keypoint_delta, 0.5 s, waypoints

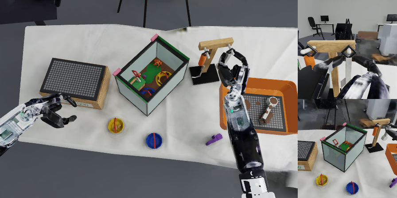R 246 603 391, -17 2 98, 98 1 17, 21, tips 20 5 147, 13 49 145, 0 30 93, -13 21 91, -33 33 92. L -230 661 221, 76 64 11, -15 0 99, 30, tips 18 12 147, 29 63 137, 28 31 78, 40 30 74, 52 31 72. Camera 770, 0 93 37, 100 0 0

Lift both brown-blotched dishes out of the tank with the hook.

R507499469474505493506505504t500496501i500503501 L500500500499500507501500493t500500500i500499500
